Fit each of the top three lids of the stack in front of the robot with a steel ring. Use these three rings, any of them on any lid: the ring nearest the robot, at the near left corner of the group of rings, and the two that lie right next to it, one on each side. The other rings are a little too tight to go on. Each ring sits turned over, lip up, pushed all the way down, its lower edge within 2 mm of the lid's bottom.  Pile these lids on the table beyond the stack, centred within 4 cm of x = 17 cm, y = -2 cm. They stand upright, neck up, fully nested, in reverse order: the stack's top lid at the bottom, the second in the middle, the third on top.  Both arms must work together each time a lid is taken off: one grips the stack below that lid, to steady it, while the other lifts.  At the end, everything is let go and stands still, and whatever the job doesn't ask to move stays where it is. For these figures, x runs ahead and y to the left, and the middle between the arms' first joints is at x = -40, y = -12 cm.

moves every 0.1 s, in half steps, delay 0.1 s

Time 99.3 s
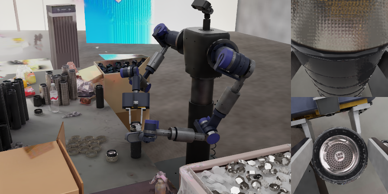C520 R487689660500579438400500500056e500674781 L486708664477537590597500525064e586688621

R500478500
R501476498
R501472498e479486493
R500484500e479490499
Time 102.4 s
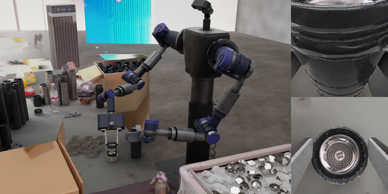C520 R452719654507571430400501491056e489670786 L486708664477537590597500525064e586688621

hold
R499504497
R500508494
R502510494
R502508494502500501500
R499506496
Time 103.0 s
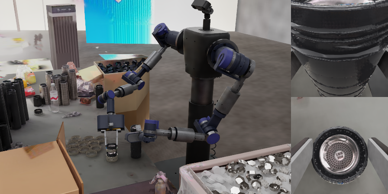C520 R452721653506571430400500491056e489670785 L486708664477537590597500525064e586688621

R499506496
R502508494
R502506494502500501500
R499506496
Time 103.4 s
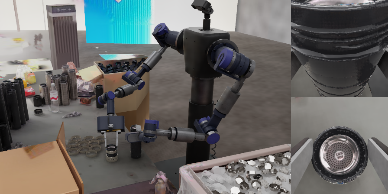C520 R452722652506572431400500492056e489669784 L486708664477537590597500525064e586688621

R499506496
R501504496
R501504498504500501500
R501506498
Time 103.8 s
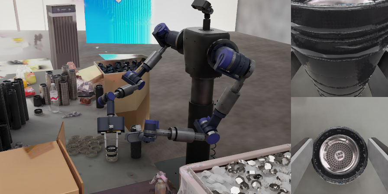C520 R452723651506572431400500492056e489669783 L486708664477537590597500525064e586688621

R501504498504500499500
R503504499
R501502498504500501500
R500504500
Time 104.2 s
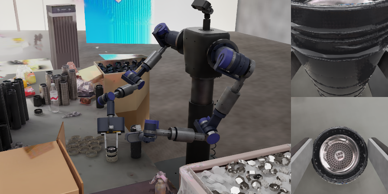C520 R452724651506574433400500492056e489668781 L486708664477537590597500525064e586688621

R501502498
R500504500504500499500
R500504500
R501504498504500501500
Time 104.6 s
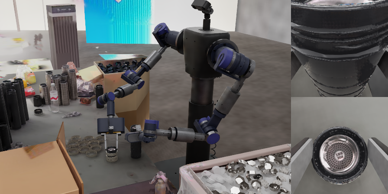C520 R452725651505576435400500492056e488667780 L486708664477537590597500525064e586688621

R501504498
R501504498504500499500
R500506500
hold
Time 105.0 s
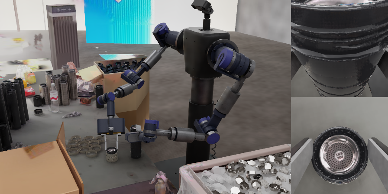C520 R452726651505578438400500492056e488666778 L486708664477537590597500525064e586688621

hold
hold
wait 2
R500500500502500501514 L500500500500500500524
R501500498502500501512 L500500500500500500524
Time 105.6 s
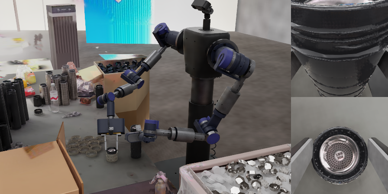C520 R452726651505578438400500492060e488665778 L486708664477537590597500525070e586688621

L500500500500500500510
hold
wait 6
R498476506e495502509
R496428522e482504526
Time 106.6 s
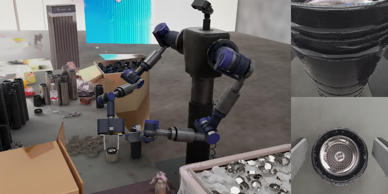C520 R452726650505579438400500492067e488665777 L486708664477537590597500525087e586688621

R495396537e474504537
R493422538e478504532
R496468518e492502516
R499496504
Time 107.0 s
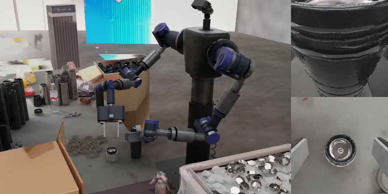C520 R452708656505578438400500491067e484665782 L486708664477537590597500525087e586688621

hold
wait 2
L501478492502498501500e499500496
L509428469504498499500e498500482
L525378447506500502500e495498466
